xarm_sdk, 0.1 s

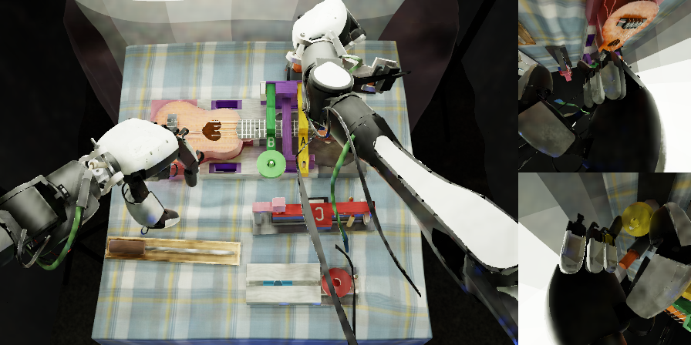R 640 -114 46, 2 0 -100, -100 -7 -2, 43, tips 41 108 71, 45 44 84, 26 79 3, 39 82 -12, 57 74 -22. L 395 130 97, -35 -61 -71, 91 -39 -11, 45, tips 22 -107 82, 23 -40 88, 19 -76 14, 35 -76 4, 52 -75 -7. Camera 151 -9 869, 34 3 -94, 1 -100 -3
right.set_servo_cartesian([640.2, -114.0, 45.7, -178.9, -0.3, -85.8])
right.set_gripper_position(389)
right.move_thumb(40.5, 108.1, 71.2)
right.move_index(44.7, 43.8, 83.9)
right.move_middle(25.8, 79.3, 3.4)
right.move_ring(39.1, 81.9, -12.1)
right.move_little(56.7, 73.7, -21.6)
left.set_servo_cartesian([395.0, 130.2, 96.6, -171.5, 43.8, 72.6])
left.set_gripper_position(407)
left.move_thumb(22.0, -107.2, 81.8)
left.move_index(23.1, -40.5, 87.9)
left.move_middle(18.7, -76.0, 14.2)
left.move_ring(35.1, -75.6, 3.6)
left.move_little(51.8, -74.8, -7.0)

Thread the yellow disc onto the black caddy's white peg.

right.set_servo_cartesian([640.1, -113.9, 40.9, -178.9, -0.5, -85.8])
right.set_gripper_position(0)
right.move_thumb(40.5, 108.9, 71.3)
right.move_index(44.6, 43.3, 84.0)
left.set_servo_cartesian([378.8, 154.9, 86.3, -161.7, 34.1, 85.0])
left.set_gripper_position(269)
left.move_thumb(23.0, -101.6, 80.7)
left.move_index(23.6, -46.2, 86.2)
